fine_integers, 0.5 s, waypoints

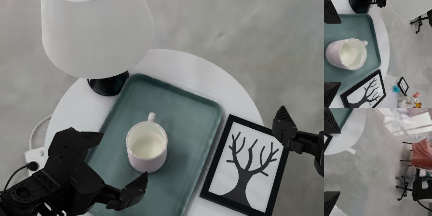R 479 -239 215, 80 11 -59, 15 -99 2, 108. L 392 80 120, 62 -45 -64, -59 -81 0, 108. Camera 155 -9 849, 42 4 -91, 10 -100 0
47919,-23942,21524,-27497,-2186,-13963,10780,39185,7988,12049,25031,-8158,11619,10780

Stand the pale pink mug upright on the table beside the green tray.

47919,-23942,21524,-27497,-2186,-13963,10780,43517,4628,7241,25021,-8153,11590,10780
